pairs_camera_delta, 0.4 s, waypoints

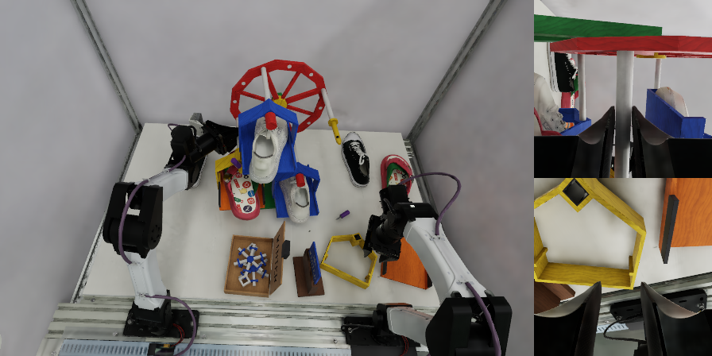R 311 222 863, 1 44 90, 94 29 -15, 39. L -81 -142 922, 73 -56 39, -2 -59 -81, 14. Camera 931, 3 -57 -82

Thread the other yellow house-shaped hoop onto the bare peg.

R: position x=+19 y=+2 z=+8 rotation rx=+0.1 ry=+4.4 rz=+3.8 grip=+1 | L: position x=+2 y=+0 z=-1 rotation rx=+0.5 ry=+0.0 rz=+0.2 grip=-14
